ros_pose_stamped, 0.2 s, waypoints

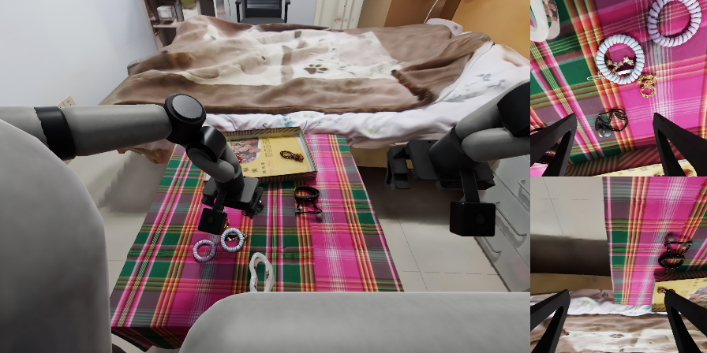R 348 -200 216, 32 -1 -95, 2 100 -1, 89. L 390 131 79, 3 -4 -100, 27 96 -4, 72. Base. Camera 64 62 528, 70 1 -72, 0 -100 -1
right_pose: {position: {x: 0.3478, y: -0.2002, z: 0.2159}, orientation: {x: 0.008, y: 0.987, z: -0.005, w: 0.162}}
right_gripper: {position: 0.0894}
left_pose: {position: {x: 0.3903, y: 0.1310, z: 0.0789}, orientation: {x: 0.137, y: 0.990, z: -0.020, w: 0.017}}
left_gripper: {position: 0.0718}
base: {forward: 0.0000, left: 0.0000, turn_left: 0.000}

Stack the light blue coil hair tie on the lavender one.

left_pose: {position: {x: 0.3809, y: 0.1370, z: 0.0772}, orientation: {x: 0.163, y: 0.986, z: -0.011, w: 0.016}}
left_gripper: {position: 0.0720}
base: {forward: 0.0000, left: 0.0000, turn_left: 0.001}
